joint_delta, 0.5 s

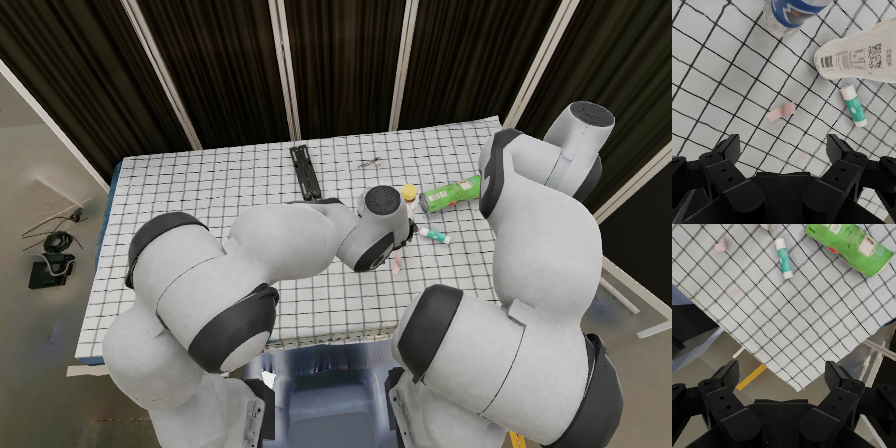R joints -40 -25 5 -144 1 119 -128, 331 -479 303, -1 -1 -100, 73 -68 0, 85. L joints -63 12 9 -134 -7 159 -125, 344 -208 146, 13 -19 -97, 53 -82 23, 85. Camera -109 -39 1114, 49 -2 -87, -7 -100 -2

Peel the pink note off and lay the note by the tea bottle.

R505510496507509502487499 L492500510503506483493501
